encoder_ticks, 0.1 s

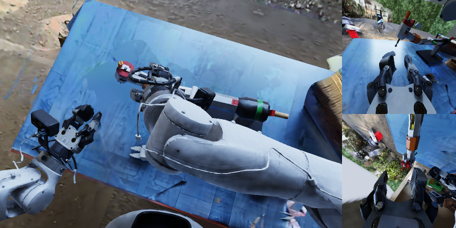R joints 4 -72 9 -103 138 -7 -72, 489 83 286, 66 36 -66, -75 29 -59, 64. L joints 22 -17 26 -115 6 15 52, 422 230 157, 91 -42 0, -41 -88 22, 23. Camera 232 -15 857, 30 5 -95, 17 -98 0
2090,1229,2154,881,3619,1972,1230,64,2303,1852,2339,737,2113,2216,2643,23

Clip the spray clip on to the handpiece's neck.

2089,1319,2042,731,3422,1926,1320,64,2436,1845,2293,705,2045,2154,2783,24
